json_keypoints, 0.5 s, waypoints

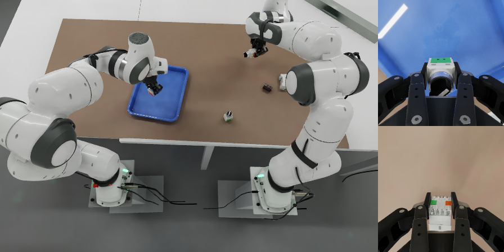R 641 -314 76, 0 0 -100, -93 -38 0, 33. L 376 210 92, 1 1 -100, -64 -77 -1, 38. Camera -202 12 1022, 39 1 -92, 4 -100 0
{"right": {"points": [641.6, -314.7, 195.6, 666.0, -304.4, 75.6, 616.6, -324.5, 75.7]}, "left": {"points": [374.9, 209.1, 212.2, 356.9, 187.7, 92.0, 394.1, 232.1, 92.4]}}

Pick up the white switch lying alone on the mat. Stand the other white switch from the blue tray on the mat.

{"right": {"points": [641.6, -314.5, 193.9, 650.6, -310.5, 73.9, 632.1, -318.1, 73.9]}, "left": {"points": [323.1, 21.0, 201.0, 316.8, 12.9, 81.0, 329.7, 28.2, 81.0]}}
